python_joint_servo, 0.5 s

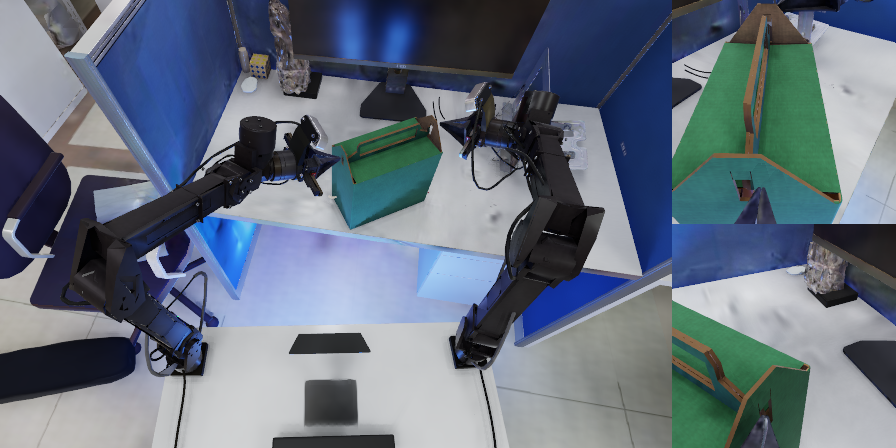R joints -18 97 81 -26 -65 -41, 444 -269 243, 54 79 -30, 82 -57 -1, 0. L joints -31 89 67 1 32 15, 351 -18 240, 37 -88 -31, -92 -39 0, 0. Camera -164 0 858, 50 -2 -86, -3 -100 1
right.servo_j([-0.314, 1.702, 1.418, -0.456, -1.135, -0.719])
right.gripper.move(0.000)
left.servo_j([-0.540, 1.561, 1.161, 0.022, 0.556, 0.256])
left.gripper.move(0.000)

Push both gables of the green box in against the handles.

right.servo_j([-0.236, 1.619, 1.305, -0.322, -1.061, -0.606])
left.servo_j([-0.598, 1.681, 1.288, 0.030, 0.500, 0.228])
